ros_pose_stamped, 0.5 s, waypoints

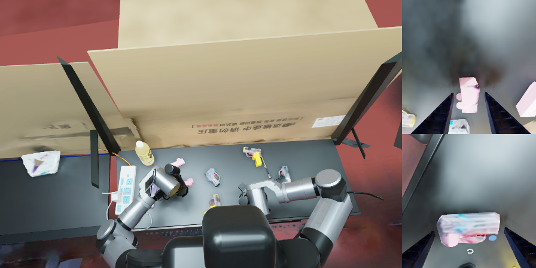R 252 -197 29, 7 -8 -99, 76 65 0, 102. L 345 123 27, 10 -18 -98, 87 49 0, 47. Camera 66 51 1367, 37 -2 -93, -6 -100 0
right_pose: {position: {x: 0.2524, y: -0.1973, z: 0.0292}, orientation: {x: 0.420, y: 0.906, z: -0.021, w: 0.051}}
right_gripper: {position: 0.1018}
left_pose: {position: {x: 0.3450, y: 0.1233, z: 0.0266}, orientation: {x: 0.502, y: 0.858, z: -0.054, w: 0.091}}
left_gripper: {position: 0.0468}

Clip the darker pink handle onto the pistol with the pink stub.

right_pose: {position: {x: 0.2524, y: -0.1966, z: 0.0138}, orientation: {x: 0.419, y: 0.906, z: -0.021, w: 0.050}}
right_gripper: {position: 0.1034}
left_pose: {position: {x: 0.3430, y: 0.1247, z: 0.0144}, orientation: {x: 0.501, y: 0.859, z: -0.054, w: 0.088}}
left_gripper: {position: 0.0475}
